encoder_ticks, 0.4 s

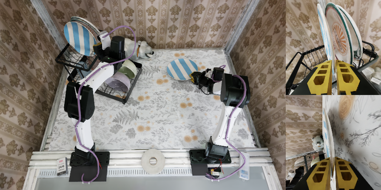R joints -12 125 59 32 -47 63, 496 -283 31, 69 61 -39, -31 -24 -92, 6. L joints -21 114 93 -1 -71 -8, 526 270 285, 63 77 -13, 74 -64 -21, 7. Camera -162 8 948, 50 2 -87, -1 -100 -3
1917,3474,2719,2416,1508,2769,6,1804,3345,3112,2035,1243,1956,7

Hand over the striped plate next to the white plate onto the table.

1921,3489,2695,2407,1535,2771,17,1803,3335,3118,2100,1233,2012,0
